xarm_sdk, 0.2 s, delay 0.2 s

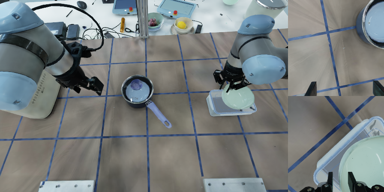R 507 -377 130, -14 -17 -98, -62 -75 22, 28. L 455 221 241, -1 -4 -100, -17 -99 4, 87. Camera 223 -14 696, 42 4 -91, -2 -100 -5
right.set_servo_cartesian([506.8, -376.8, 130.3, 167.3, 0.2, -39.9])
right.set_gripper_position(267)
left.set_servo_cartesian([455.1, 220.8, 240.8, 177.8, 0.3, -9.5])
left.set_gripper_position(843)

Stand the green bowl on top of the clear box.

right.set_servo_cartesian([508.3, -373.7, 147.5, 167.4, 0.0, -39.9])
right.set_gripper_position(337)
left.set_servo_cartesian([455.2, 220.7, 240.7, 177.8, 0.3, -9.5])
left.set_gripper_position(850)
